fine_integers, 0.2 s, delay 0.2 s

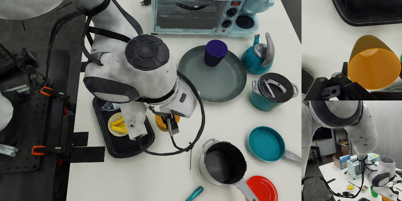R 538 -38 84, 17 6 -98, -27 96 1, 78. Camera 466 -281 692, 4 44 -90, 100 -7 1
53762,-3821,8354,-3993,29320,505,7817

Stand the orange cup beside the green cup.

54930,-3882,7770,-3984,29103,371,6209
